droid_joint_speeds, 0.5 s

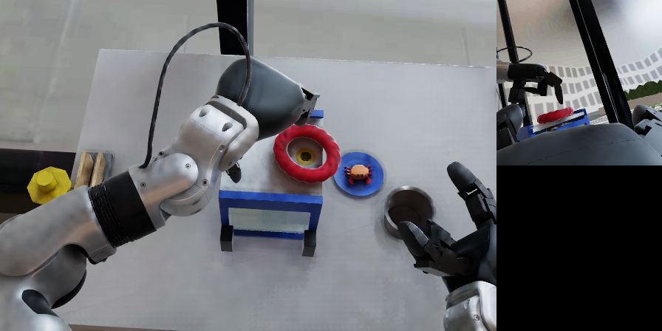R joints 4 -2 -25 -17 38 34 -8, 312 -199 162, 66 57 48, 74 -61 -28, 104, tips -25 21 126, -26 144 120, -50 42 51. L joints -75 32 -66 5 18 30 -27, 355 -15 186, 8 -1 -100, 68 -73 6, 84, tips 3 26 122, 5 126 126, 41 35 57. Camera 6 4 773, 49 1 -87, 1 -100 -1

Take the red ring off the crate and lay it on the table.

[0.00, 0.00, 0.00, 0.00, 0.00, 0.00, 0.00, 0.00, 0.000, 0.000, 0.000, 0.000, 0.000, 0.000, 0.000, 0.000, 0.000, -0.17, -0.24, -0.09, 0.30, 0.01, -0.18, -0.04, 0.07, 0.001, -0.003, 0.000, 0.001, 0.003, 0.000, 0.000, 0.000, 0.000]
